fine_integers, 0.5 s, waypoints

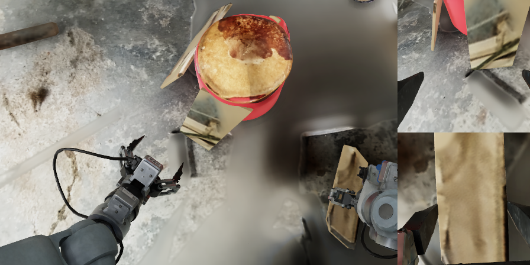R 301 -278 29, 22 5 -98, -16 -98 -8, 74. L 347 147 129, 78 -30 -56, -46 -87 -16, 100. Camera 111 44 1199, 25 3 -97, 11 -99 0
30060,-27803,2940,-30485,2589,-3275,7395,34717,14661,12855,25936,-7583,14390,10005

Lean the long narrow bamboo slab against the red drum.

40514,-18435,5030,-24242,4855,-4222,6241,34717,14662,12855,25942,-7569,14369,10140
